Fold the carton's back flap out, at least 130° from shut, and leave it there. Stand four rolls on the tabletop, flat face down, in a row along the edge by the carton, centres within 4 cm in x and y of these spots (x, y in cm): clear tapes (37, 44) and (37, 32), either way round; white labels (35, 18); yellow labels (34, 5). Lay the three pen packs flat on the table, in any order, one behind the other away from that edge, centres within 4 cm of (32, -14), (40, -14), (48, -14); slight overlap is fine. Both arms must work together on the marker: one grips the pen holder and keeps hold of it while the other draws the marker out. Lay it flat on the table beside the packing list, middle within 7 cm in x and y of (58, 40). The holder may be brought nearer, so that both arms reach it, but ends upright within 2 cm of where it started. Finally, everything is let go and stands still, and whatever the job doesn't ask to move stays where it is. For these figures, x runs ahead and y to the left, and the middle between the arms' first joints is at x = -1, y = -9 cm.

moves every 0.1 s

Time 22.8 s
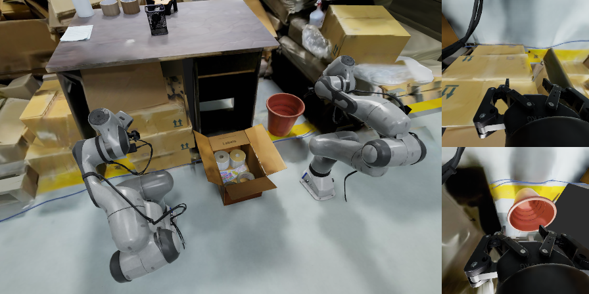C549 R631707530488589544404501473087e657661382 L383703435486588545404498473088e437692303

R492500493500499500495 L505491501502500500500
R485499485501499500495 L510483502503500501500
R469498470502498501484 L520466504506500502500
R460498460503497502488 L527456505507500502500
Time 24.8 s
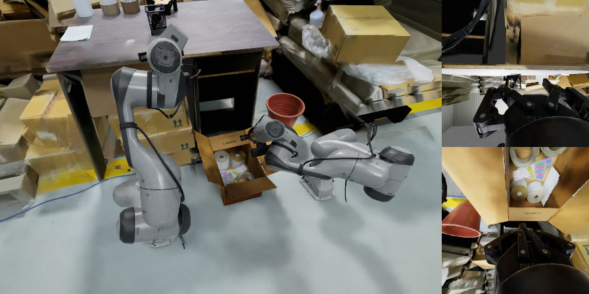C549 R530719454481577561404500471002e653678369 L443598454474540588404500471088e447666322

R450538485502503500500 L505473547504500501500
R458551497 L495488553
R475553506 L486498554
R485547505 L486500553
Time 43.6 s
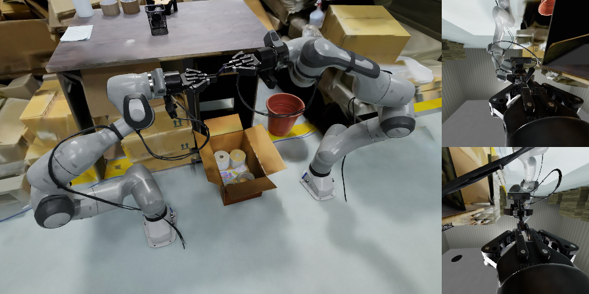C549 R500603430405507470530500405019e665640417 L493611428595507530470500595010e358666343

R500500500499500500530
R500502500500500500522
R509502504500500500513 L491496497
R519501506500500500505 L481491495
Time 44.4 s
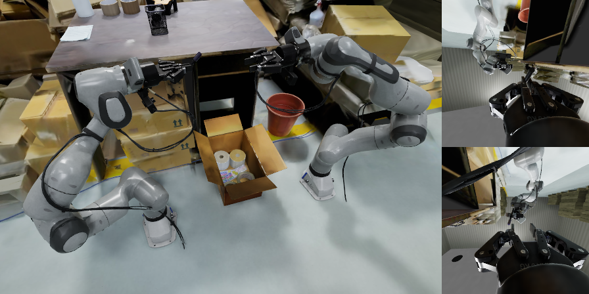C549 R523605437405511470530501405044e680649411 L469601433581514557442503581010e372672323

R548525516505498486500 L453476533492464507490
R543529515506498484500 L452475533491465507490
R537533514507498482506 L449477536491467507490
R535534513507498482506 L449479539491468506490
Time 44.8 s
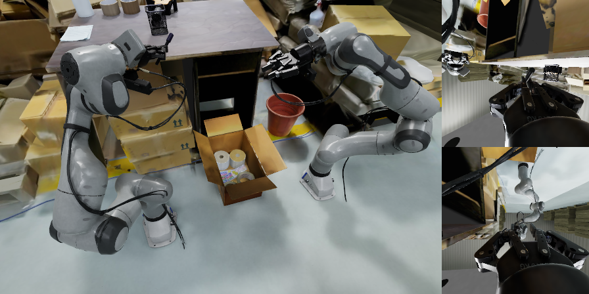C549 R539616443410532469533502406045e687655408 L450592446545528585411503546010e400666314

R535534513507498481508 L448485543492471504490
R535533513507498481500 L449488544492474503490
R536533513507497481505 L451495546492480502490
R535534513507497481500 L452498548491483502490
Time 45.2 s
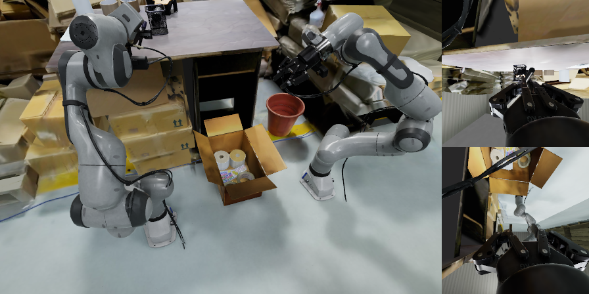C549 R556633449427562471538502408055e688656408 L424589467504542591400502504010e419652327

R535533513507498482500 L452502550492486500490
R535532514507498482500 L453503550493487500490
R535532514507498482505 L454505550493488500490
R534531514507497482505 L454504550492488500490
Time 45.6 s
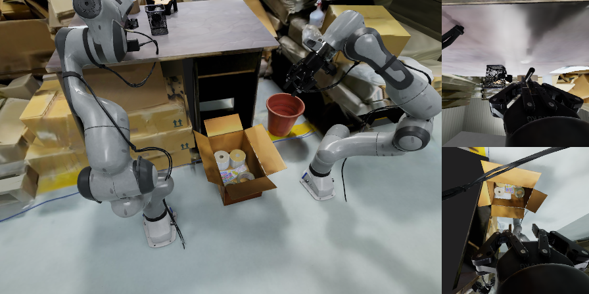C549 R572647454447582477541500409059e688655409 L403592488487552584401501484010e421641346

R524523510506498486505 L455504551492490499490
R516515507504499491500 L456505551492492499490
R507506503502499496500 L457508552492496499490
R502502501 L457509552491498498490
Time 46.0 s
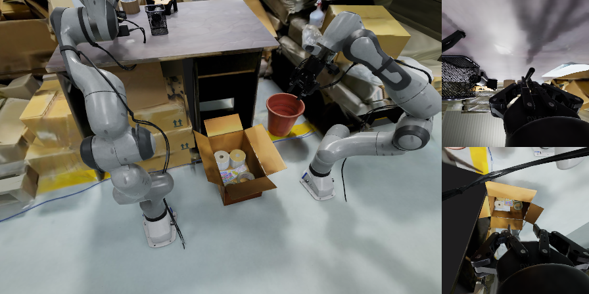C549 R578653456458588480543500410061e687655409 L383596510479562575404500473010e417634370

L465514543492500497490
L475519535492501497490
L491518516495501499490
L499515506
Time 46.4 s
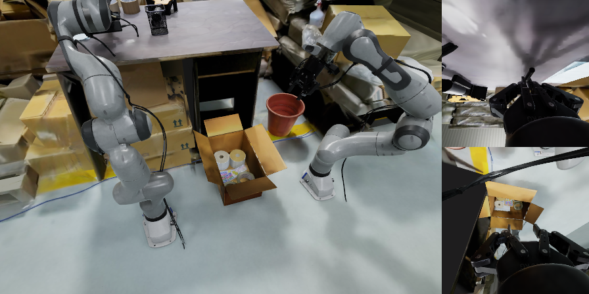C549 R578653456458588480543500410061e687655409 L373604522480570569404500473010e411633386

L504508499
L502504500
L501500502500501500516
L501499503500501500516
